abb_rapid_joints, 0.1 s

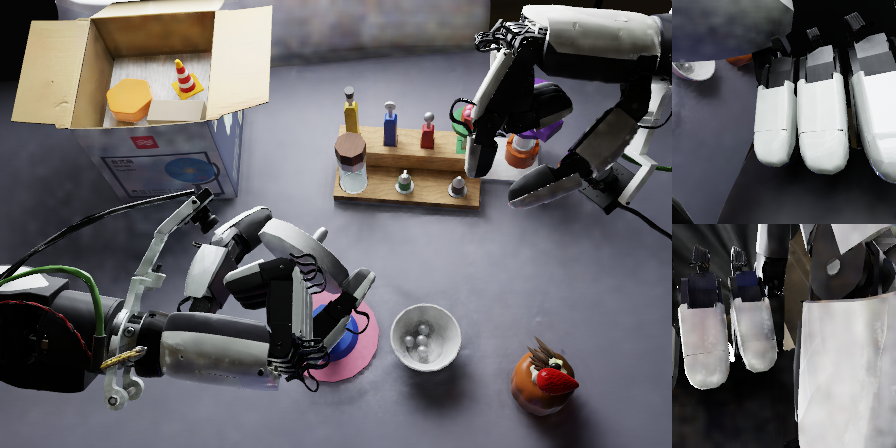R joints -21 -75 109 116 -84 -129, 408 -87 267, -85 52 -1, -49 -80 -35, 18, tips 40 93 67, 43 49 71, 22 73 5, 37 71 -9, 48 71 -25. L joints 43 -54 61 69 -68 112, 393 57 186, 61 -44 -66, -56 -83 3, 81, tips 40 -126 73, 41 -19 78, 22 -72 11, 34 -72 -3, 47 -70 -18. Camera 136 -7 712, 47 7 -88, 1 -100 -8
T_ROB_R: MoveAbsJ [-21.0,-74.8,109.2,116.2,-84.5,-128.8], vmax, fine, tool0;
T_ROB_R: g_MoveTo 18.2;
T_ROB_R: Set_thumb [40.1,93.3,66.7];
T_ROB_R: Set_index [42.8,49.0,71.3];
T_ROB_R: Set_middle [22.1,73.5,4.7];
T_ROB_R: Set_ring [36.7,71.4,-9.1];
T_ROB_R: Set_little [48.4,70.5,-25.3];
T_ROB_L: MoveAbsJ [43.4,-53.7,61.0,68.9,-67.7,112.1], vmax, fine, tool0;
T_ROB_L: g_MoveTo 81.2;
T_ROB_L: Set_thumb [40.3,-125.7,73.1];
T_ROB_L: Set_index [40.6,-18.9,77.9];
T_ROB_L: Set_middle [21.9,-72.3,10.9];
T_ROB_L: Set_ring [34.5,-71.7,-3.2];
T_ROB_L: Set_little [47.1,-70.1,-18.2];

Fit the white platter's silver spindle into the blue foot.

T_ROB_R: MoveAbsJ [-21.2,-74.6,109.4,116.0,-84.4,-128.4], vmax, fine, tool0;
T_ROB_R: g_MoveTo 24.7;
T_ROB_R: Set_thumb [40.1,92.8,66.6];
T_ROB_R: Set_index [42.8,49.2,71.2];
T_ROB_R: Set_little [48.3,70.5,-25.4];
T_ROB_L: MoveAbsJ [39.8,-51.6,58.3,71.3,-63.5,100.0], vmax, fine, tool0;
T_ROB_L: g_MoveTo 68.4;
T_ROB_L: Set_thumb [40.3,-125.8,73.1];
T_ROB_L: Set_ring [34.4,-71.7,-3.3];
